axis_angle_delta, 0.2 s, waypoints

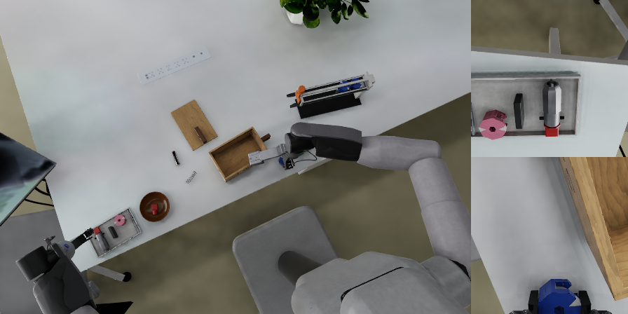R 420 -91 18, -1 0 -100, 97 -26 -1, 37. L 446 623 132, 27 2 -96, -12 99 -1, 35. Camera 283 172 1120, 20 -9 -98, -41 -91 0

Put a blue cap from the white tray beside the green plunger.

right position: 0.0 0.0 0.0; rotation: -0.12 0.20 0.97 0.1; gripper: 5.0
left position: 0.3 0.3 -0.5; rotation: -1.00 -0.08 -0.05 1.0; gripper: 3.4
